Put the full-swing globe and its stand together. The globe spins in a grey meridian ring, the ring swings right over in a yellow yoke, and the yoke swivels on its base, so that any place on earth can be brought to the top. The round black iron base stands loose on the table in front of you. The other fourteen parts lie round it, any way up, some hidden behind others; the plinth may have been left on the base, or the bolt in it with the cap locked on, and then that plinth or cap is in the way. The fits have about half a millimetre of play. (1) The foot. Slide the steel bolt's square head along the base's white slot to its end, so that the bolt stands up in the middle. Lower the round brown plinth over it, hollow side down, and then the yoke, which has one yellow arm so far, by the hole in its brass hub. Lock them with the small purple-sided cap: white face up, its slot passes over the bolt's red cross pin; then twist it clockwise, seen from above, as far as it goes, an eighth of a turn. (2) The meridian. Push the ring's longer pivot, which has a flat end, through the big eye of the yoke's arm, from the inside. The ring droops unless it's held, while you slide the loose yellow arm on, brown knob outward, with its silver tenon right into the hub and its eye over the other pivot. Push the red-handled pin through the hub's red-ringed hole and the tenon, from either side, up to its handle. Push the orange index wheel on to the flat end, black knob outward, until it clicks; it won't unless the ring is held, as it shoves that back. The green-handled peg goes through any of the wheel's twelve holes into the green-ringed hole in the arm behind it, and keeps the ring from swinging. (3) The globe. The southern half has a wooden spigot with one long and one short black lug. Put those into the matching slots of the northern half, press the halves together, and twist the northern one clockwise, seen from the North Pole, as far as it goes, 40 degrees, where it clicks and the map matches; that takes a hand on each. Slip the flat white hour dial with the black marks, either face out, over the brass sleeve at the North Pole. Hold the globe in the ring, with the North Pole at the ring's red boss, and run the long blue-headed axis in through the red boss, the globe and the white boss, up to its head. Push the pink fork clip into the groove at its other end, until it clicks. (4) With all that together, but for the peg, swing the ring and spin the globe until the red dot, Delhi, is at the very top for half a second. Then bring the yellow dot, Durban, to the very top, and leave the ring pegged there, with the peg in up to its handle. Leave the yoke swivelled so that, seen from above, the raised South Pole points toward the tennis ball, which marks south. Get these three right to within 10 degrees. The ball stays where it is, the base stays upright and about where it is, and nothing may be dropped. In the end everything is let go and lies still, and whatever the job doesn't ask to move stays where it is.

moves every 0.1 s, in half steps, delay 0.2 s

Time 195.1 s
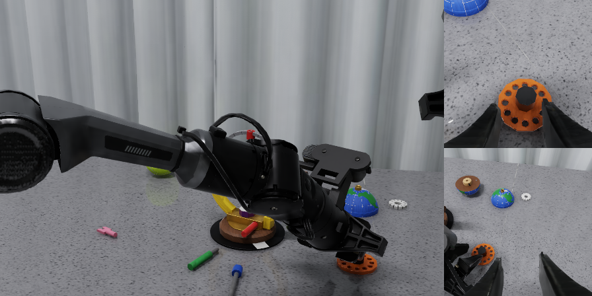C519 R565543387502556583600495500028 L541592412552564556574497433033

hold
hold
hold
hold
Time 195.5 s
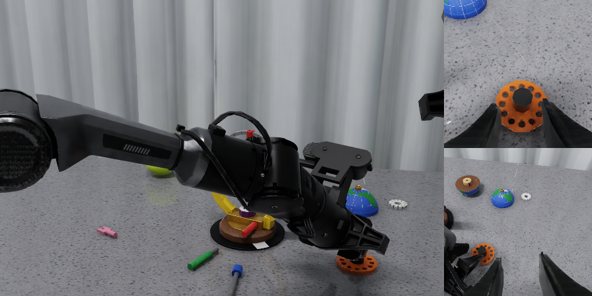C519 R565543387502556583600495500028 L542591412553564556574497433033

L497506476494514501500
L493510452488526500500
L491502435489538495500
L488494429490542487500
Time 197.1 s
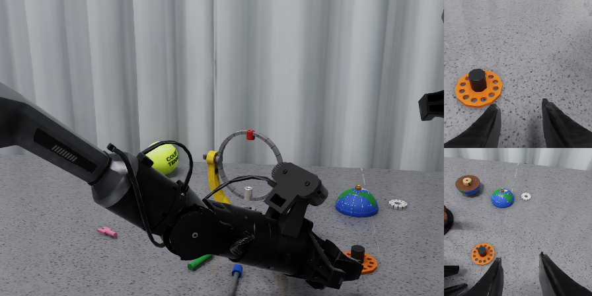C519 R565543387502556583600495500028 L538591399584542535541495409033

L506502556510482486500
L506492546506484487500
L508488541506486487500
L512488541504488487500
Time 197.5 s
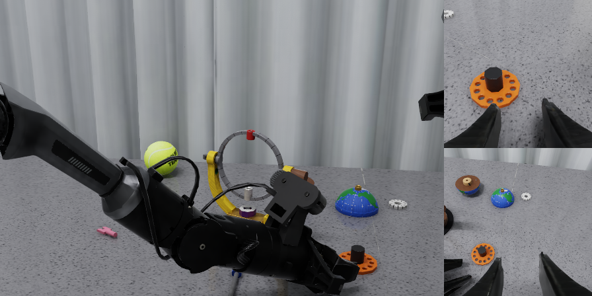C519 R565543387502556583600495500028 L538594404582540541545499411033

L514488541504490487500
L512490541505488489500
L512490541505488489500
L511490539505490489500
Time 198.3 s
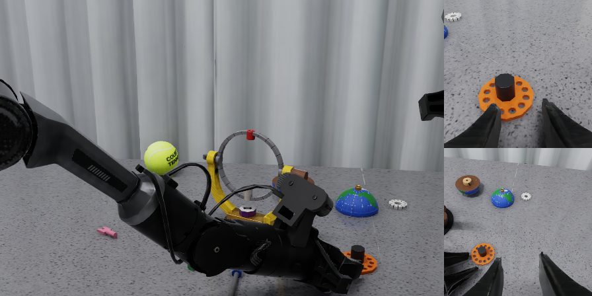C519 R565543387502556583600495500028 L540596408581538544547501412033

L504482526502492488500
L503482524502492488500
L503486520503492490500
L500490514501494494500
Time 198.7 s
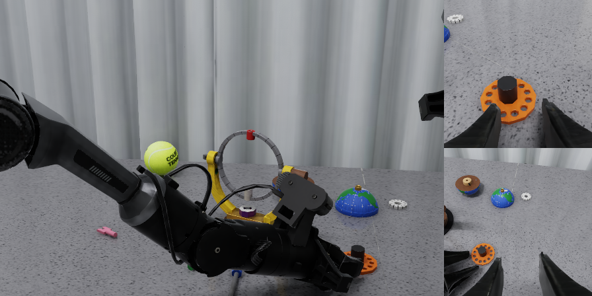C519 R565543387502556583600495500028 L541595409581537545548500412033

L499494508
hold
hold
hold
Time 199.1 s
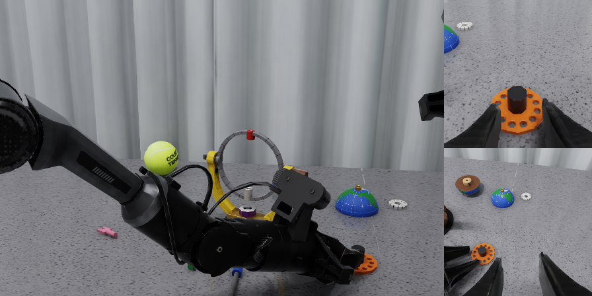C519 R565543387502556583600495500028 L541594411581534548551499414033

hold
L509502507
L514506512500498498500
L512506513
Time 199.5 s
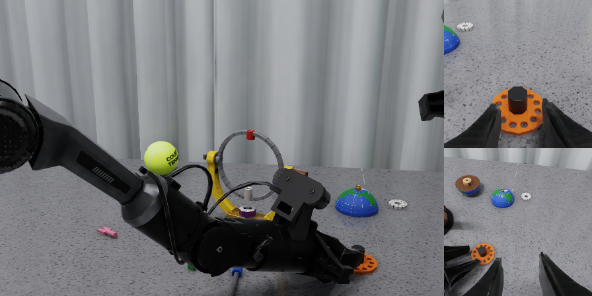C519 R565543387502556583600495500028 L541594412581534548551499414033

L512508511
L512506511
L511504509
L509506507
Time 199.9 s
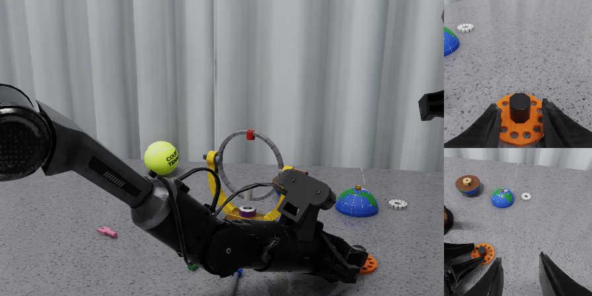C519 R565543387502556583600495500028 L543595414581533549552499414033

L511506507
L511506507
L511508507
L506508503
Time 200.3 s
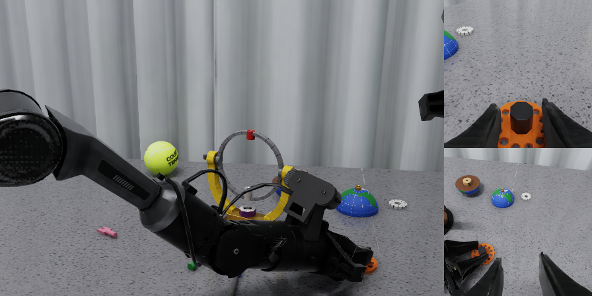C519 R565544387502556583600495500028 L545595415581532549552499415033

L502506500
L498504498
hold
hold
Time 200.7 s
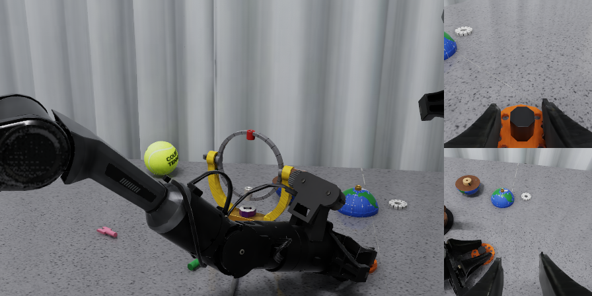C519 R565544387502556583600495500028 L547596416581532549552499415033

L498502498498500502493
L500502498498500502493
hold
hold
L500496498
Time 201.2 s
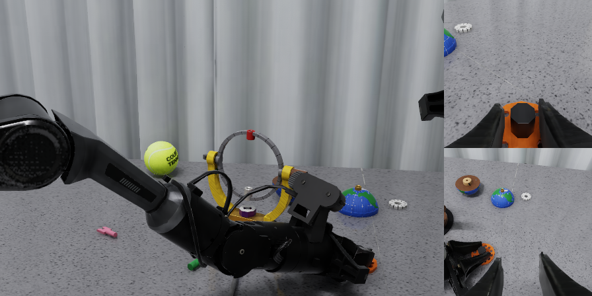C519 R565544387502556583600495500028 L546597416581533549552499415027

L500494500
L500494500500500500487
L500494500500500500487
L502496500500500500494
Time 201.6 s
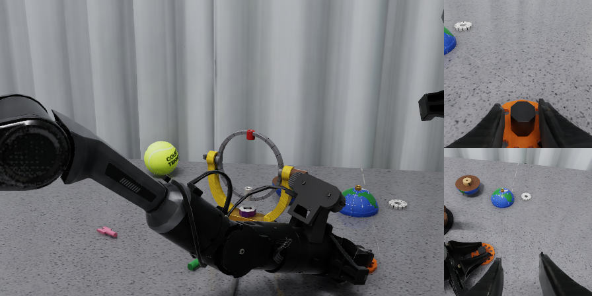C519 R565544387502556583600495500028 L546597416581534549552499415024

L502496500
hold
hold
L500498500500500500482
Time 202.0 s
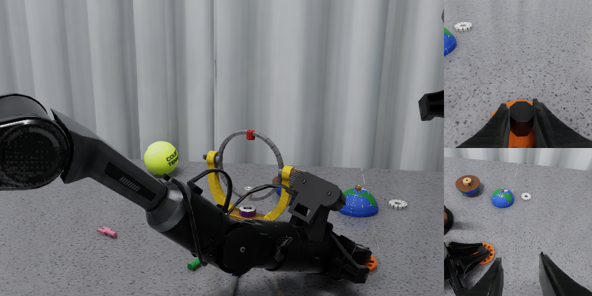C519 R565544387502556583600495500028 L546597416581534549552499415018

hold
hold
hold
hold
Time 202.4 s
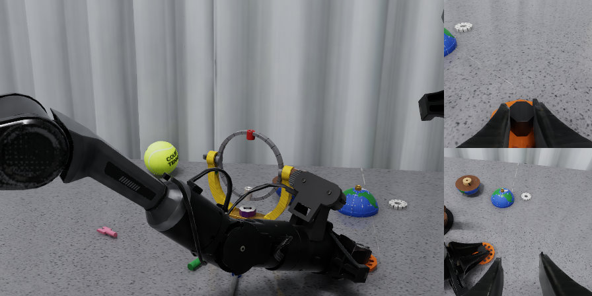C519 R565544387502556583600495500028 L546597416581534549552499415018

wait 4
L500484500
L498468500
R480512519492486499494 L496456501
R461522536484474498494 L494452501
R448528548479464497500 L484460502496498501490
R442526548482460498500 L475468506494494501490
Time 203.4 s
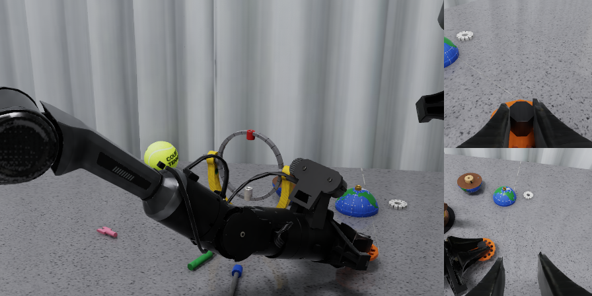C519 R563545389499558581600495504024 L546591416581534548552499415018

R440524547484458500500 L463480509490492501490
R438520545486458502500 L453492509490490501490
R434516545489456506500 L445504508486490504490
R431516544491456507500 L442510504484490504490
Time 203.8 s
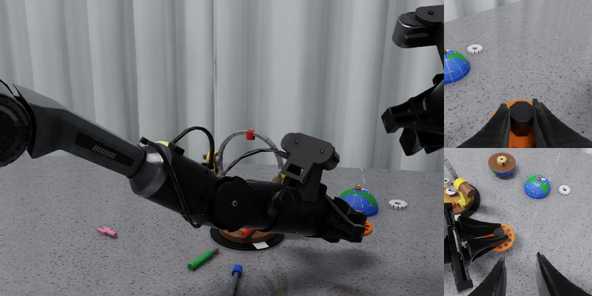C519 R555552399483568571596495527023 L543583417580533550554496416018

R436510537493458509500 L430510502480488503490
R442506530495462511500 L417508499478486503490
R444500522497466510500 L413510498476486501490
R446496520500466514500 L412514494476486501490
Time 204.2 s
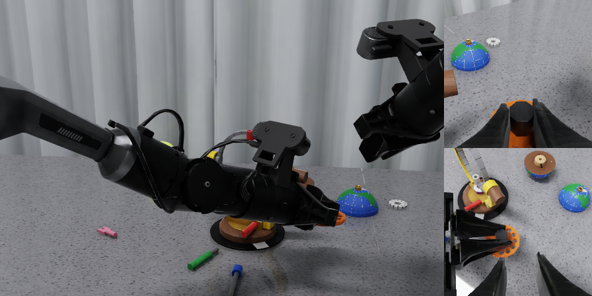C519 R546557408467572561588499548023 L533580417577537553559490420018

R444492518502466516500 L412522488474486502490
R442490518502466516500 L411526484474486502490
R454484504502474514500 L438532488478490503490
R449484509504470518500 L439534496474486500490
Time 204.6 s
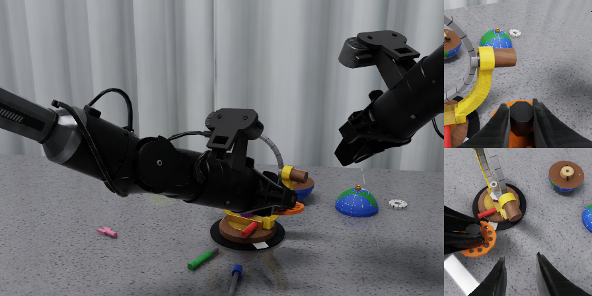C519 R540561416455571554579502562023 L518576416573540555565481427018

R438484517507464523500 L429538500465480499490
R445480510507468521500 L441540500470484500490
R442478516511466525500 L449540511467482496490
R437474523514462528500 L455540522463478495490
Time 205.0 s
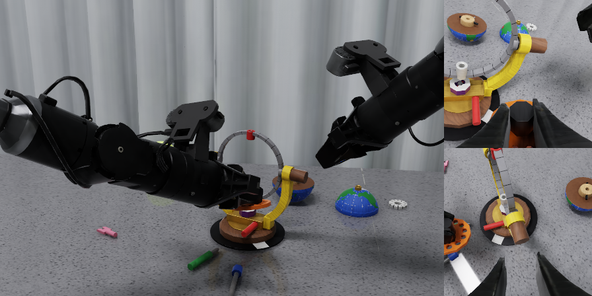C519 R535564423445568548569504572023 L507575416570544556570470436018

R435470527520460530500 L451542525456474492490
R437468525520462531500 L448540529454472490490
R452456503516472528500 L449534527456472488490
R461444483511480523500 L451532525456470488490
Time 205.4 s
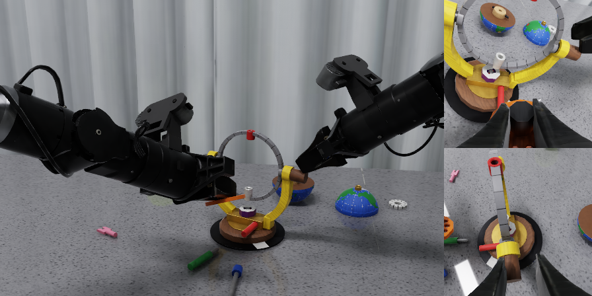C519 R529569432434561544558504581023 L499575420566548558575456451018

R467448466504484518500 L450530521458472488490
R467450462500484516500 L450530521458472488490
R467450462500484516500 L452530519458472486490
R467450462500486518500 L456526514455472482490
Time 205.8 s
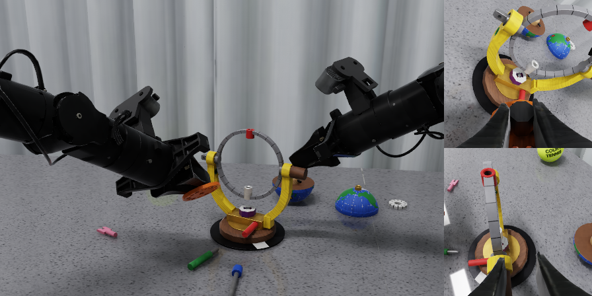C519 R527569437430556544555502584023 L490574424561553559576441474018

R471454466502488516500 L461522509454474476490
R478460471502490512500 L467518507456478474490
R485472476501492506500 L476510503457482470490
R492486485501494504500 L484502500459486467490
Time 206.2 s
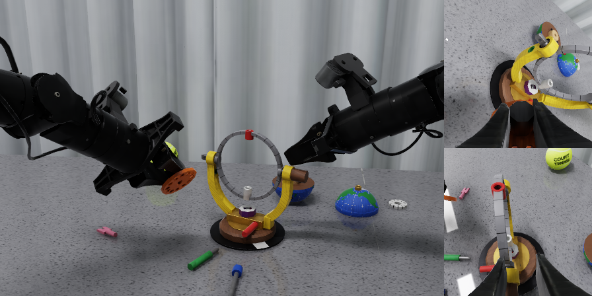C519 R525566435426552542552505586023 L482571427559556559570429498018

R497494494 L496500515459488465490
L504502532459490465490
L514518555459492469490
L519538568458494473490
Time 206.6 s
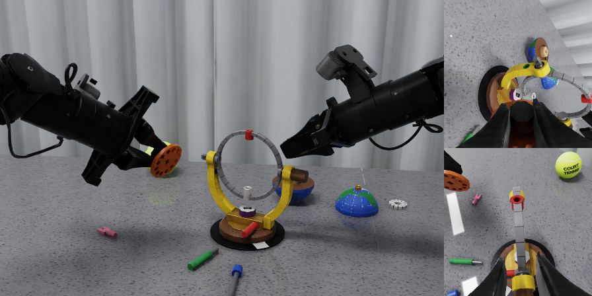C519 R523564432423550540549505587023 L478564431563552558554417516018

L524550569459496477490
L522550541465498483490
L520548531467500482490
L518546530467500482490
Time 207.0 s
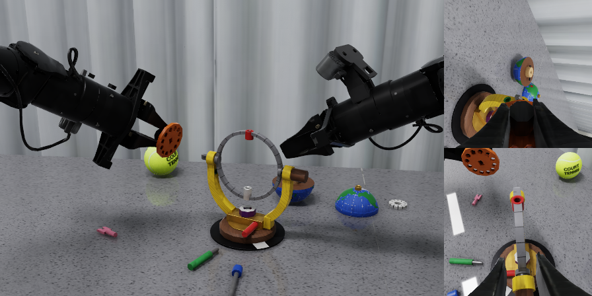C519 R523563432423550540548505587023 L478563444565550557541413529018

L520544530469502482490
L517542524470502484490
L518538514472504486490
L523540503474504485490
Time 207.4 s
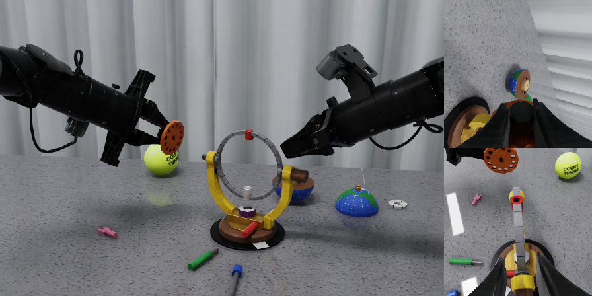C519 R523563432423550540549505587023 L478565452566550556535413536018

L526544496476504487490
L527546492476506487490
L529544494478506487490
L527542494480504487490
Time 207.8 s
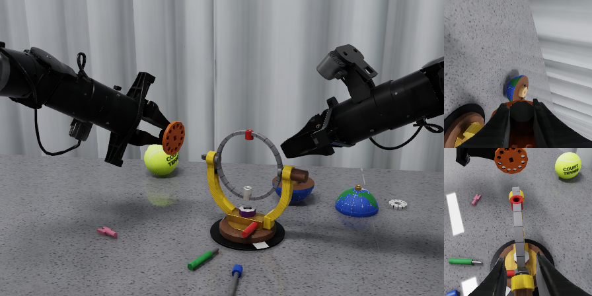C519 R523563432423550540549505587023 L479567455566550556531414540018

L527540492480504489490
L525536491483506490490
L524532487483506492490
L524528483485508492490
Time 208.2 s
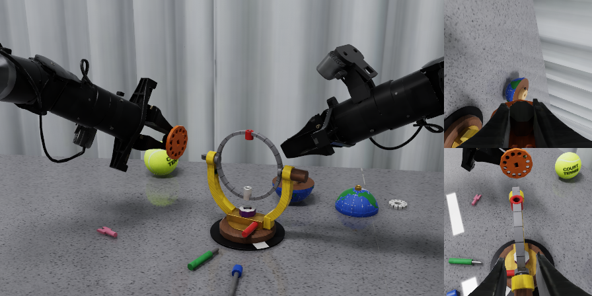C519 R523563432423550540549505587023 L479569457567550555528414543018

L522526483485508492490
L524526483485508492490
L522526483485508492490
L520522481487508494490
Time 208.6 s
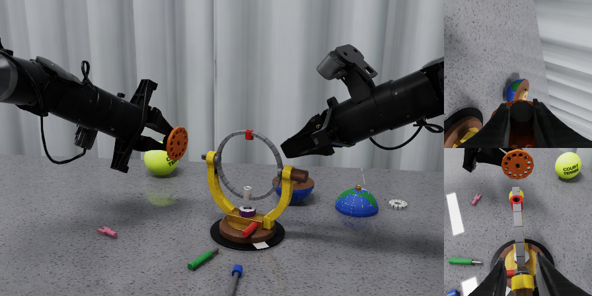C519 R523563432423550540549505587023 L480570457567550555528414544018

L516516484489506495490
L511508488494504497490
L505506493
L501504496
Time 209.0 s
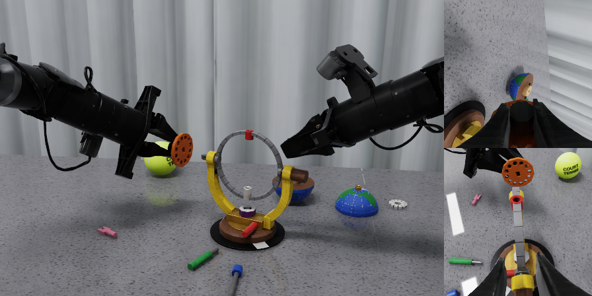C519 R523563432423550540549505587023 L482572456570550551526416547018

hold
hold
hold
hold
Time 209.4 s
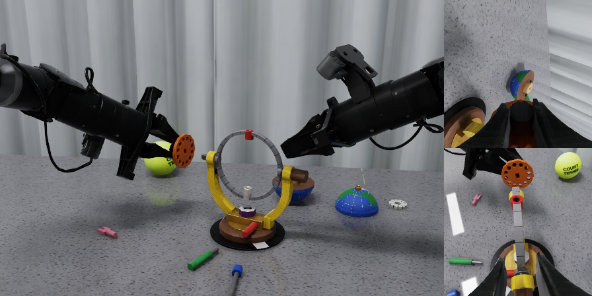C519 R523563432423550540549505587023 L482572455570550550526416548018

hold
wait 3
R490508503502498502500
R485516508506496503500
R485516508506496503500
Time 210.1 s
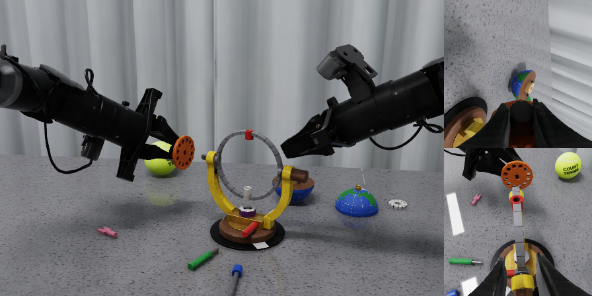C519 R523563432423550540549505587023 L482573455570551550526416548018

R484518512
R482518517
R484516514
R484514514
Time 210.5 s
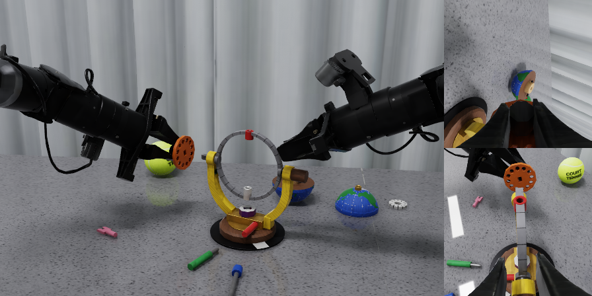C519 R522565433421547540546503588023 L482573455570551550526416548018

R484512514502500500500
R487510512
R487510512
R486508512
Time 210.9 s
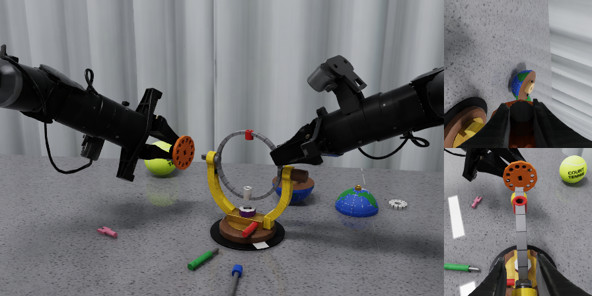C519 R519567434421547539546504589023 L482573455570551550526416548018

R487506510
R491504509
R495502507
R495502507
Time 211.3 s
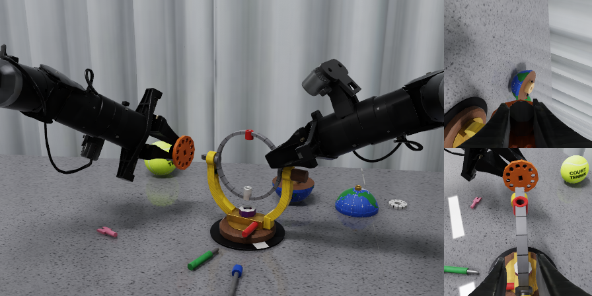C519 R518568435421547539546504589023 L482573455570551550526416548018

R495500507
R495500507502502500493
R497500506502502500493
R499498504
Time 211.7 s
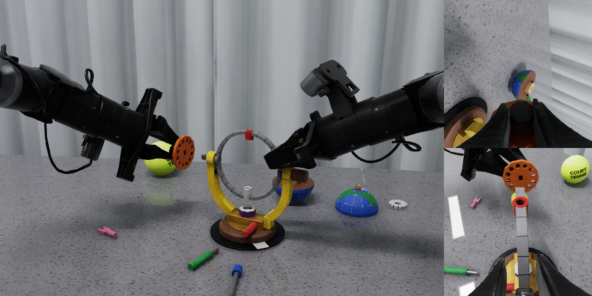C519 R518568435421547539546504589021 L482573455570551550526416548018

hold
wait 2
R500500500500500500492
R500500500500500500492
hold
